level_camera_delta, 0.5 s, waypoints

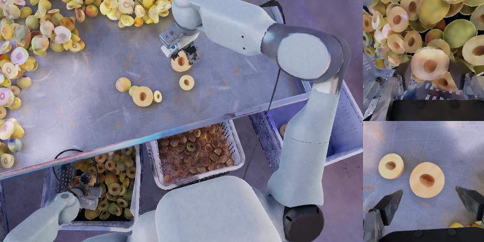R 2 952 516, -7 99 8, -64 -11 76, 87. L -396 1304 109, -1 91 41, -16 40 -90, 55. Camera 1438, 0 96 27, 100 0 0

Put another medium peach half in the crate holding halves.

R500500500500500500501 L500512498500500500497
